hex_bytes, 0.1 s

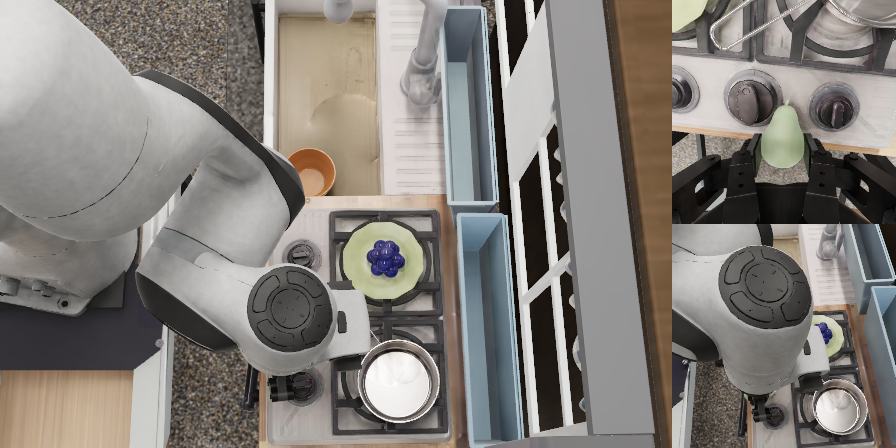R -73 989 150, -11 99 6, 11 7 -99, 36. Camera 1027, 0 96 29, 100 0 0

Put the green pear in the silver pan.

85B82170A800800800FF7
